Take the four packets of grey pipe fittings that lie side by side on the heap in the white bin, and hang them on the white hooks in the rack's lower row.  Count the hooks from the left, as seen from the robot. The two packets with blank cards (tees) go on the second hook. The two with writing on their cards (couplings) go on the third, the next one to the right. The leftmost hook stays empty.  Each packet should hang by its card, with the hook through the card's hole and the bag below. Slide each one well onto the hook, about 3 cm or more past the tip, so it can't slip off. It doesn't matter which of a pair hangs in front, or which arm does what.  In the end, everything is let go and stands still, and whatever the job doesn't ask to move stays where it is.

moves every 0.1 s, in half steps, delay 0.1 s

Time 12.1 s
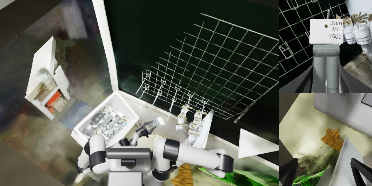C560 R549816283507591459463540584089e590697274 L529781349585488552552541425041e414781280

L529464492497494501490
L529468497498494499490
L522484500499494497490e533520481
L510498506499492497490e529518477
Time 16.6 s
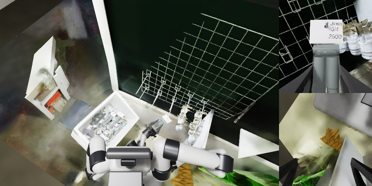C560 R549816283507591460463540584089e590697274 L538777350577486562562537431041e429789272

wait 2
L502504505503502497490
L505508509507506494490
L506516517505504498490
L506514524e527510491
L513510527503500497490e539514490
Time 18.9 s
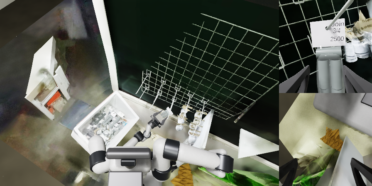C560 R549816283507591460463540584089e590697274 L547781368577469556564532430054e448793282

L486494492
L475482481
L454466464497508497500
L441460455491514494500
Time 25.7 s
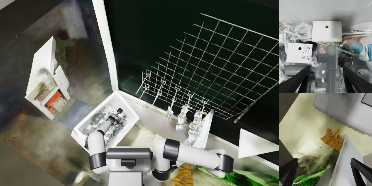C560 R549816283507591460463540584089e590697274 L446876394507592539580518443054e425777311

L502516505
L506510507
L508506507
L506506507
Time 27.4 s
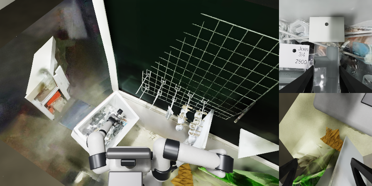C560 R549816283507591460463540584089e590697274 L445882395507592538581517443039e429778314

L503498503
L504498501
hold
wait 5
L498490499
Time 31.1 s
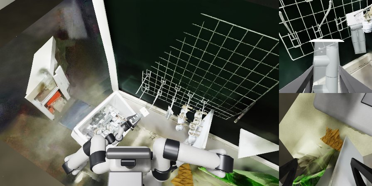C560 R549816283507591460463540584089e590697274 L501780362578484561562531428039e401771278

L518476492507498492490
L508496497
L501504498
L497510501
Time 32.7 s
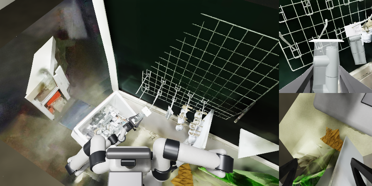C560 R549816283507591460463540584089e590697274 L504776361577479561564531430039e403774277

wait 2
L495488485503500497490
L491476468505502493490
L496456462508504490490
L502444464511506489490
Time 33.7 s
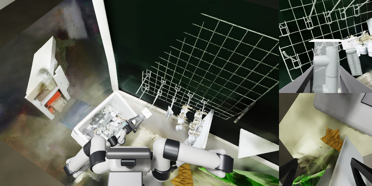C560 R549816283507591460463540584089e590697274 L505766355576470557565529430039e403774275

L519504518500500504490
L510520513497500507490
L505528509494500509490
L504528510494500509490
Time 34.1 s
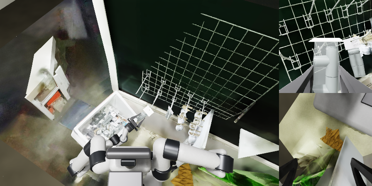C560 R549816283507591460463540584089e590697274 L507768358576472559565530431039e406776275

L506526511495500507490
L506522511496500505490
L507518509
L509516510499502504490
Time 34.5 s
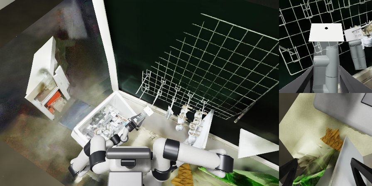C560 R549816283507591460463540584089e590697274 L507774361575478562566530431039e407777275

L497512503
L486508497499502504490
L482508491497502503490
L487502495
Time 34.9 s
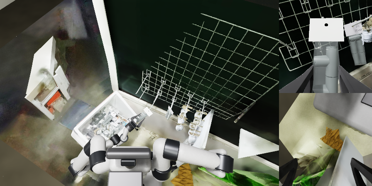C560 R549816283507591460463540584089e590697274 L507778361576481562565530430039e407777275

L491498494e498500488
L491500496504502495490e503504488
L494500493505504493490
L495506496503504497490
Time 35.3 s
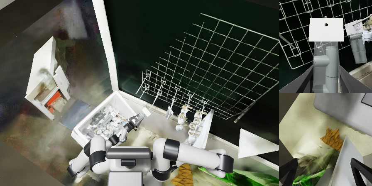C560 R549816283507591460463540584089e590697274 L504778361576480562565530430039e405776274

L494506498503504497490
L493502497504504495490
L494504498
hold
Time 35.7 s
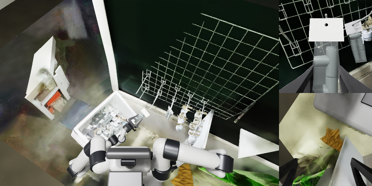C560 R549816283507591460463540584089e590697274 L503780361576477561565530430039e405776274

hold
L501496498
L501496498
hold
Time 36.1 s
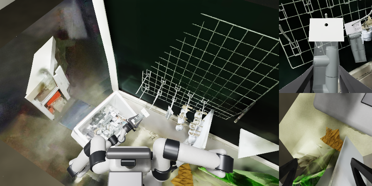C560 R549816283507591460463540584089e590697274 L503780361576477560565530430039e406777274

hold
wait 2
L509488504503500499490
L517476507506498496490
L521470506
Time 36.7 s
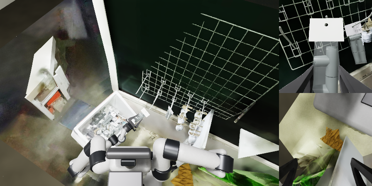C560 R549816283507591460463540584089e590697274 L503778361576475560565530430039e406777274

L523470507
L519476507502498501490
L512480507503498499490
L509494504503498499490e516512491
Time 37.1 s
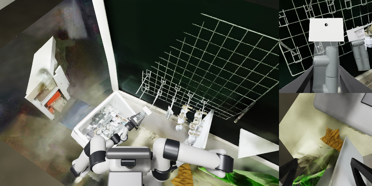C560 R549816283507591460463540584089e590697274 L507774363575473561567530432039e410780274

L507498503e519514490
L507504503500498500490
L505504504
L505504504502498501490
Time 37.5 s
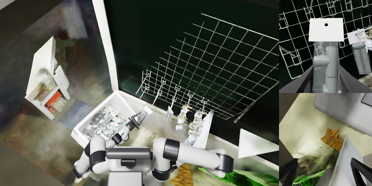C560 R549816283507591460463540584089e590697274 L508773363574471561567530432039e412782274

L504506501
L502504501
hold
hold
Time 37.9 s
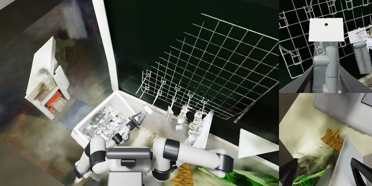C560 R549816283507591460463540584089e590697274 L508774364574472561568530433039e413782274

hold
hold
L502500501
L503498499498500499490
L502500501
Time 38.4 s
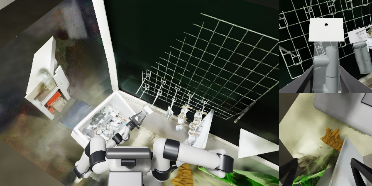C560 R549816283507591460463540584089e590697274 L509774364574471561568531433039e413782274

L502502501500498500490
L504502501
L505504504
L505506504
L505504504498496499490e517510490
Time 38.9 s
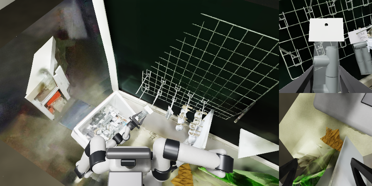C560 R549816283507591460463540584089e590697274 L509774364573471562568531434039e414783273

L505504504e520512487
L505506504
L504504506500498500490
L504506506
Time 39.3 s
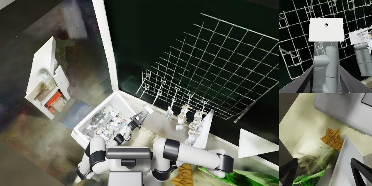C560 R549816283507591460463540584089e590697274 L510774365572470563570530435039e417785272

L502506505
L501504503
hold
hold
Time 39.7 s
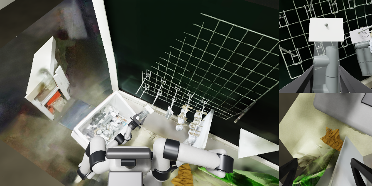C560 R549816283507591460463540584089e590697274 L511774365571470564570530435039e418785272

hold
L505504504
L508506507
L510508513
L512508518
L518508525501498496490
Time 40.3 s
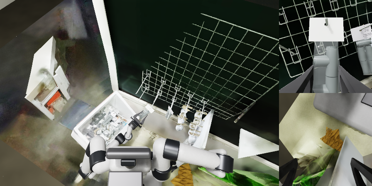C560 R549816283507591460463540584089e590697274 L512776367571471564571530436039e421787273

L522512526501496492490e550522505
L525516534498494488490e562526506
L528518537496492488490
L527518541498492488490
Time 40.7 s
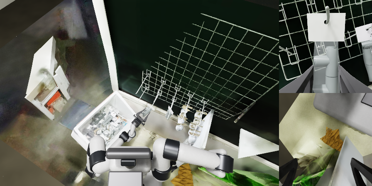C560 R549816283507591460463540584089e590697274 L517779374567466566574525438039e431791276

L527516541499492487490
L523516539498492488490
L519514533497492490490e558510510
L512508524499494493490e547508502
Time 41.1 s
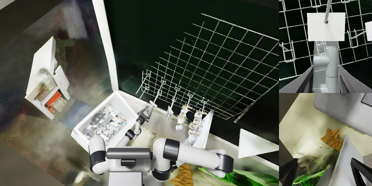C560 R549816283507591460463540584089e590697274 L522781380561461569578519441039e441793280

L507506516500496496490
L504504506501498498517
L499502502500498500517
L498502499500500500513
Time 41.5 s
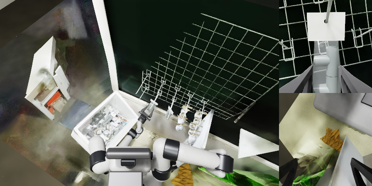C560 R549816283507591460463540584089e590697274 L524782383559460570580517443048e447794281

L498500499
hold
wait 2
L487490488
L477480476
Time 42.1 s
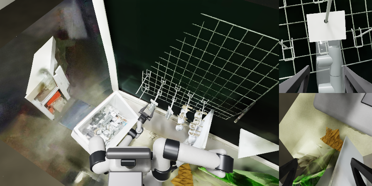C560 R549816283507591460463540584089e590697274 L523781383559460570580517443054e445794279

L466470461498506499500
L461468452494512500500e444492452
L464470455494524500500e431486468
L466478462492534499500
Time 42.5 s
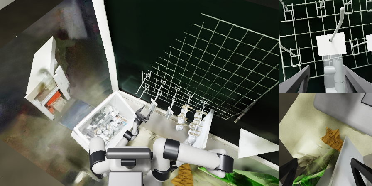C560 R549816283507591460463540584089e590697274 L515773374563459566576514436054e435792274

L466480467494536500500
L466470467496536500500
L470472468496536500500
L471474471496536500500
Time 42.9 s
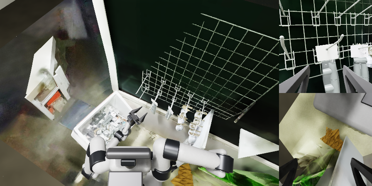C560 R549816283507591460463540584089e590697274 L508768368577461550557509419054e421787273

L476478475496530500500
L479480477496524500500
L486486481497518501500e452464524
L490492487499514502500e459466527
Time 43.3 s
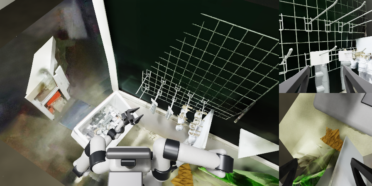C560 R549816283507591460463540584089e590697274 L503765364584461539544506410054e411781275

L496492494500508500500
L502500494
L504502495
L501502496
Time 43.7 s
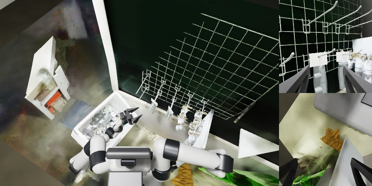C560 R549816283507591460463540584089e590697274 L502763364585461535541507409054e406778278

L501502496
L501502496
hold
hold
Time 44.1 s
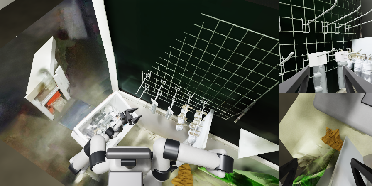C560 R549816283507591460463540584089e590697274 L502763363585461535540506409054e406777278

hold
hold
hold
hold
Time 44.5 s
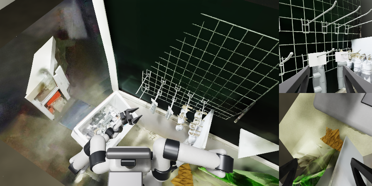C560 R549816283507591460463540584089e590697274 L502763363585461535540506409054e406777278

hold
L501512507499500504500e500500504
L502548522490498513500e498498510
L497600546479492526500e496494520
L487648566469486539500e497492529
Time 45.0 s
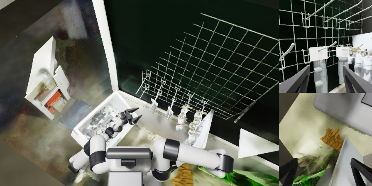C560 R549816283507591460463540584089e590697274 L502770366587468537540505408054e406777280

L467684577465480550500e496488537
L438706579462478558500e495486543
L405716576459474563500e495484545
L368712570462470569500e496480548
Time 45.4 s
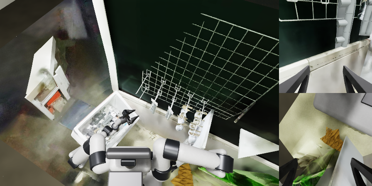C560 R549816283507591460463540584089e590697274 L493811380585513550551496414054e404774287

L339696556465468572500e496478548
L317668543467468571500e497476546
L309634529471468566500e498476542
L314598518476472559500e498478538
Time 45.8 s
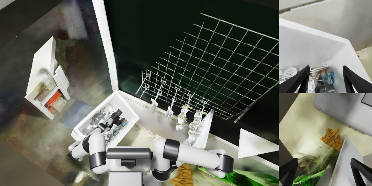C560 R549816283507591460463540584089e590697274 L453855389548569555571506430054e403769297

L339566509482476549500e499482530
L376540504489482539500e501486524
L428520501493490523500e503492514
L477504504498496510500e502498505
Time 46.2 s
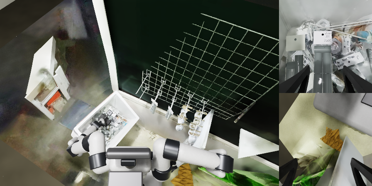C560 R549816283507591460463540584089e590697274 L426865389521584550576519438054e403765302

L500498506
L502498505
L502498505
L502498505
L502498505
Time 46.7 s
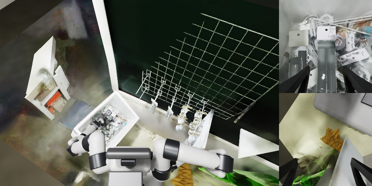C560 R549816283507591460463540584089e590697274 L426865389520584550576519438054e403765302

L503498503
hold
hold
hold
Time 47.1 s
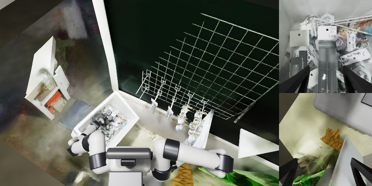C560 R549816283507591460463540584089e590697274 L426865390519584551576520438054e404766303

hold
L499520504
L498534506
L499538502497502497500
L505524498
L503520497
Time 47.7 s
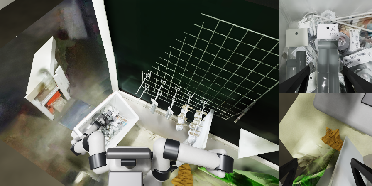C560 R549816283507591460463540584089e590697274 L425871391518585550575521438054e407769304

L504518501
L501520498
L503518497
L501516496
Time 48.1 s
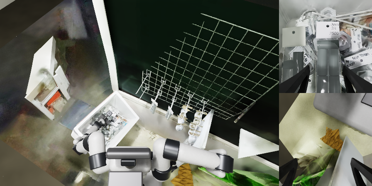C560 R549816283507591460463540584089e590697274 L425873392518584550575521438054e409770305

L502516494
L502514494
L502516494
L501514496
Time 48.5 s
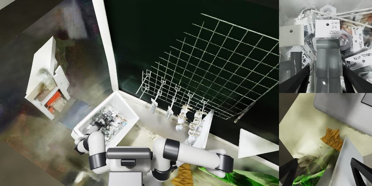C560 R549816283507591460463540584089e590697274 L425876392518584550575521438054e411771306

L502510494499500497473
L506504496499500497473
L504502495499500497485
L501502496499500497487
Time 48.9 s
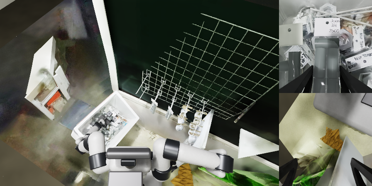C560 R549816283507591460463540584089e590697274 L424877392518584550575521438041e412772306

L500504494499500497487
L501504496499500497487
L501502496
L501502496
L501502496
